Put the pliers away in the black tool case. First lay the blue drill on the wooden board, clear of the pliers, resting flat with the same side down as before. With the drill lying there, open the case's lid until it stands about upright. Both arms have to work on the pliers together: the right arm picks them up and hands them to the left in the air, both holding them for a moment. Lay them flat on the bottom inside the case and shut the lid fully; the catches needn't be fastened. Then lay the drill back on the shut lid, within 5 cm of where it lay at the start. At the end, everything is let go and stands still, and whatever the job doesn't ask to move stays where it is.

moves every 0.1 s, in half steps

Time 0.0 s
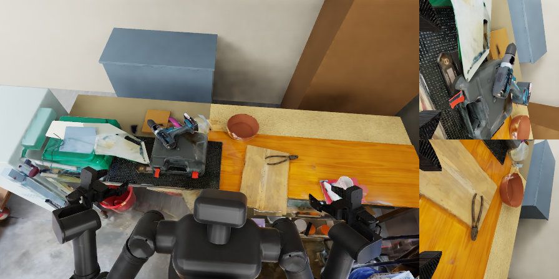C559 R625757346473559576594500533106e607764247 L408757361536558573590499456105e410756251

L498500502e496496501
L495498507499504504500e484488503
L490494516497508507500e469474509
L486492527497510509500e456460513
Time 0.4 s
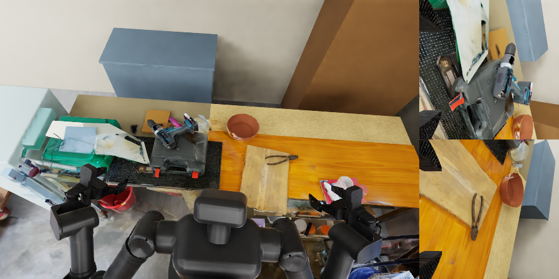C559 R625757346473559576594500533106e607764247 L407755363537560571588501453105e406752253

L485490535496512511500e446448519
L487490545494516513500e438436530
L493488556494518513500e434426541
L501490567494520513500e434420553
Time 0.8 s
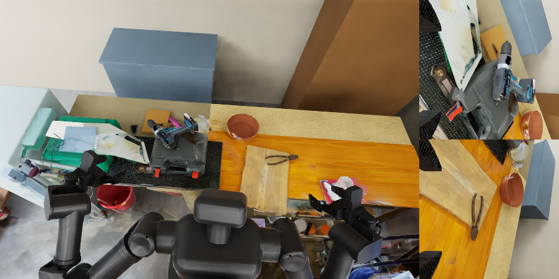C559 R625757346473559576594500533106e607764247 L405752374539565565582508443105e394739260

L510492575494522513500e438414567
L522496586494524511500e444412582
L537502593493524509500e453412597
L552510597493524507500e465418607
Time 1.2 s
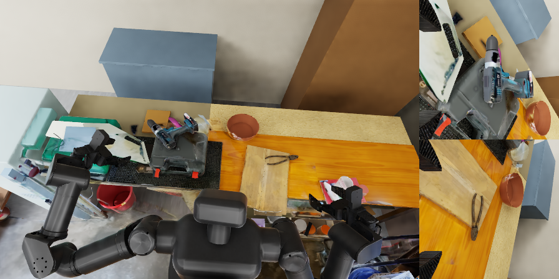C559 R625757346473559576594500533106e607764247 L411750393544570556570512430105e383722277

L569518598493524505500e478426617
L581526600492522503500e492436625
L595534596494522501500e506448627
L605540588494520499500e518460625
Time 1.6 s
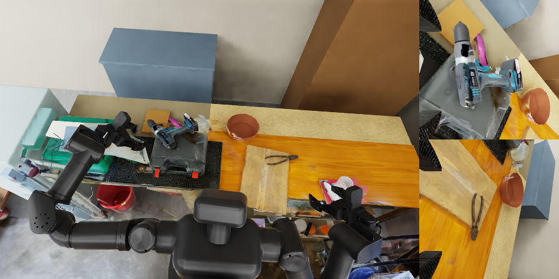C559 R625757346473559576594500533106e607764247 L426754411550572547559512420105e381710299

L610544579493518497500e529472619
L613548571495518495500e536484612
L609552559495514495500e540494599
L603550546495512495500e542500586
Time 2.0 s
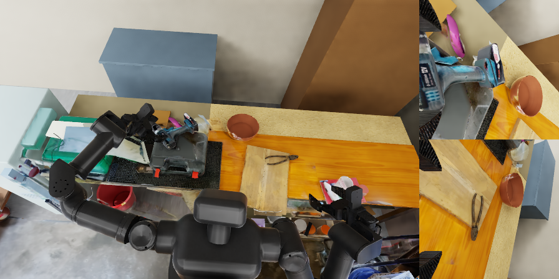C559 R625757346473559576594500533106e607764247 L453763428559571538548507413105e389706324

L595544535495510495500e542506572
L577538526495506497500e536508557
L558526519497506496500e527508540
L534514511e516504522
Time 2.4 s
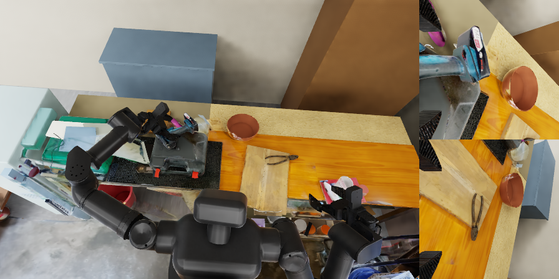C559 R625757346473559576594500533106e607764247 L467769433563570534544504410105e395707335

L511506504e505502507
L502504502
hold
hold
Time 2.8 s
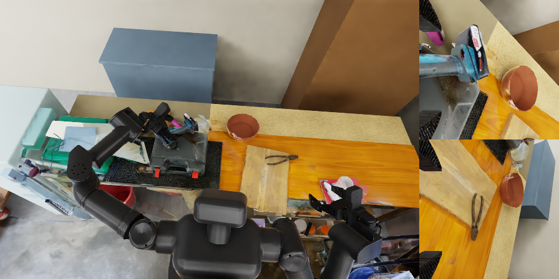C559 R625757346473559576594500533106e607764247 L468770433563570533544504410105e396708336

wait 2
L502512502
L504524501
L504530501
L502534502
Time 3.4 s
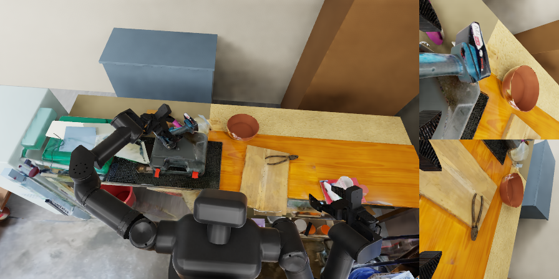C559 R625757346473559576594500533106e607764247 L469774434563570534543504410105e397709336

L502528502
L502528500500498500500
L502528502
L502530500
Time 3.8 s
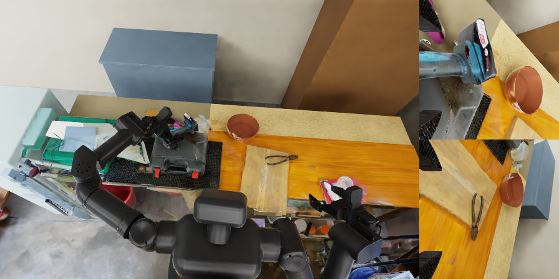C559 R625757346473559576594500533106e607764247 L469779434563570534544504410105e397711337

L502526500
L502524502
L502522502
L500516500
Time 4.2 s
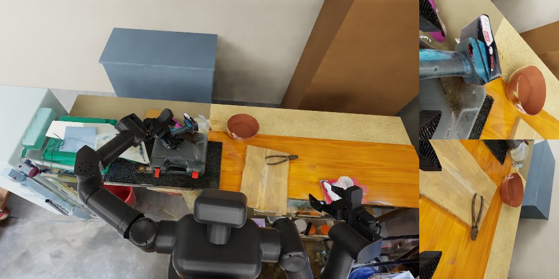C559 R625757346473559576594500533106e607764247 L470782435563570534544504410105e398712338

L498508498498498502460
L498504498500498502460
L502500498500500500460
L502500498500500500460
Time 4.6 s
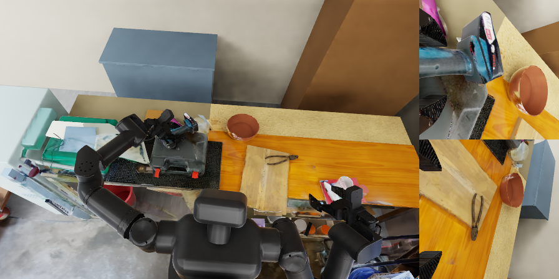C559 R625757346473559576594500533106e607764247 L470783434563570534545504411070e398712338

L498502500500500500460
L498502500500500500460
L498500500500500500460
L498488500
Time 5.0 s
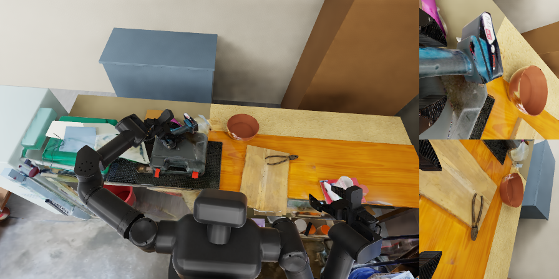C559 R625757346473559576594500533106e607764247 L470783434562570534544504411070e398712338

L498478500
L498468502
L505458505
L509448507
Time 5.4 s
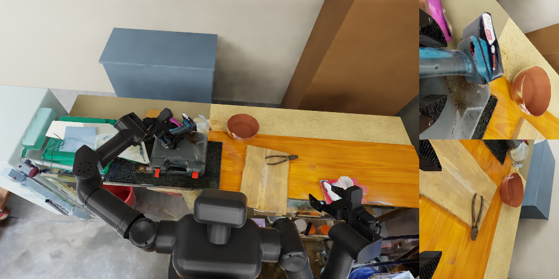C559 R625757346473559576594500533106e607764247 L468781433561572533545503411070e398711338

L513454508505502495490
L512464510505500495490
L511474508506500497490
L511474508506502497490
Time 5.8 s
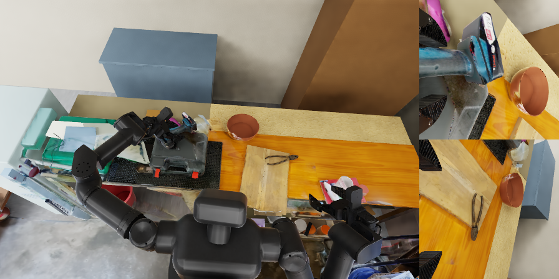C559 R625757346473559576594500533106e607764247 L468780433561572533546503411070e398710337

L512472510506502497490
L510472511505502495490
L509478509
L505490503
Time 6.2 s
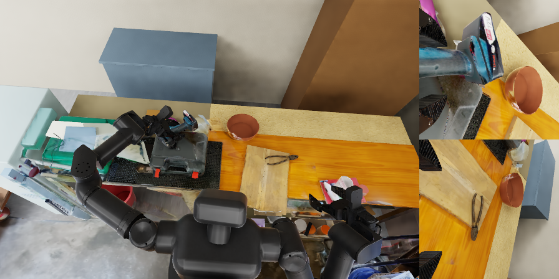C559 R625757346473559576594500533106e607764247 L470777434562570534545504411070e398710337

L500496502
L500496502
L500496502
hold
hold
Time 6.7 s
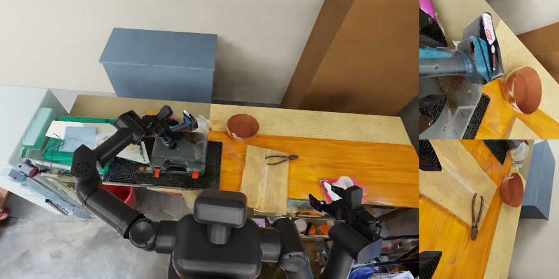C559 R625757346473559576594500533106e607764247 L470776434562570534545504411069e398710338

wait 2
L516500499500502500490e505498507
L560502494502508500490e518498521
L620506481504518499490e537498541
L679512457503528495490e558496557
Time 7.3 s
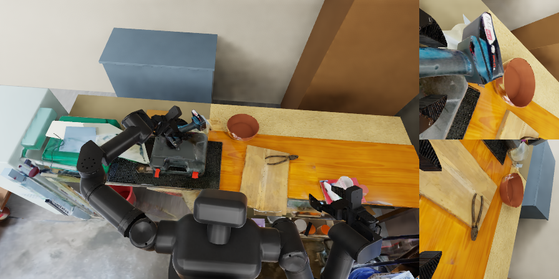C559 R625757346473559576594500533106e607764247 L486776433566568532538506408070e403709343

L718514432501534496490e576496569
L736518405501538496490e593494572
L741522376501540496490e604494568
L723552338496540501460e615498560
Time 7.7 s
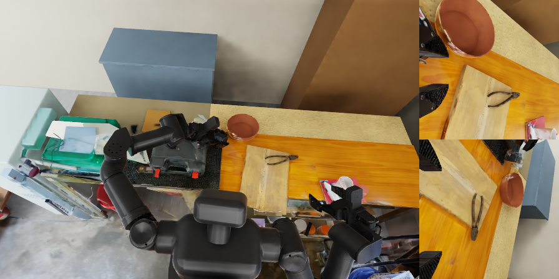C559 R625757346473559576594500533106e607764247 L536775414576563516514508401033e421707356

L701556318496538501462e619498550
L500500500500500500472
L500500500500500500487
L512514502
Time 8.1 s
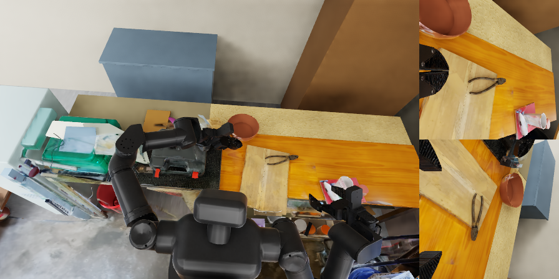C559 R625757346473559576594500533106e607764247 L551773406579560512507510401000e429705360

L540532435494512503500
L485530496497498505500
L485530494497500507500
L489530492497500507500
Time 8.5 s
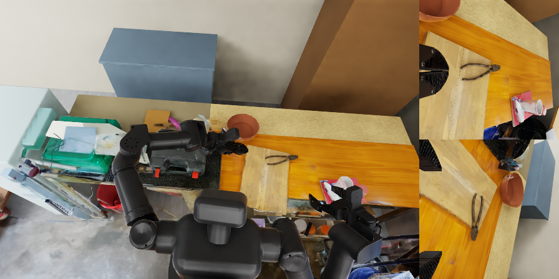C559 R625757346473559576594500533106e607764247 L554773402580560509504510401000e432705361

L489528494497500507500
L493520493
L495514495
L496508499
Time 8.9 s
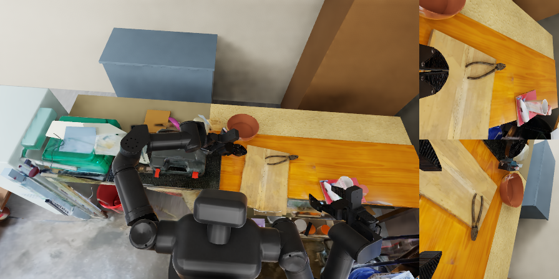C559 R625757346473559576594500533106e607764247 L553776402579561509504509400000e432706361

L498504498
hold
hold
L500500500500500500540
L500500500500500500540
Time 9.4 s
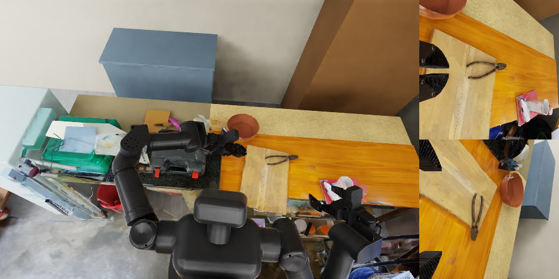C559 R625757346473559576594500533106e607764247 L553776401578562509504509400016e432706361

L500500500500500500540
L500500500500500500540
L500500500500500500540
L500500500500500500540
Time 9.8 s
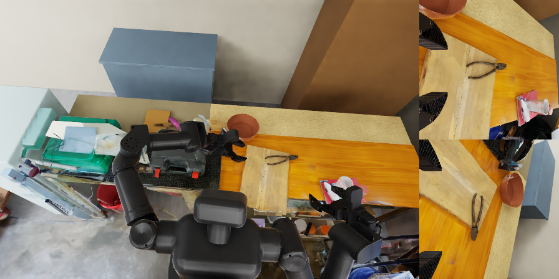C559 R625757346473559576594500533106e607764247 L553776401578562509504509400069e432706361

L500500500500500500540
L500500500500500500530
L500500500500500500518
L500500500500500500507
